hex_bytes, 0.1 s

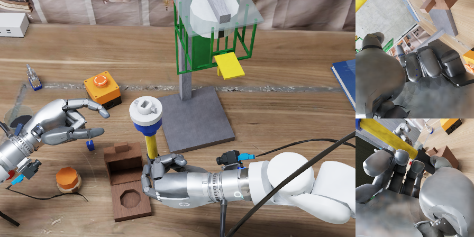R -58 732 442, -51 20 83, 86 4 52, 18, tips -45 -146 237, -46 -176 237, -11 -127 172, 11 -127 167, 23 -134 139. L -169 686 510, 96 23 -16, 13 14 98, 31, tips -73 144 220, -73 187 221, -32 148 127, -13 150 125, 2 166 111. Camera 892, -2 80 61, 100 2 0

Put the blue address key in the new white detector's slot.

800800800800800800FFF8008008008008008008008008008008008008008008008A08517D77768B57D3A61800800800800800800800800800800800800800800800
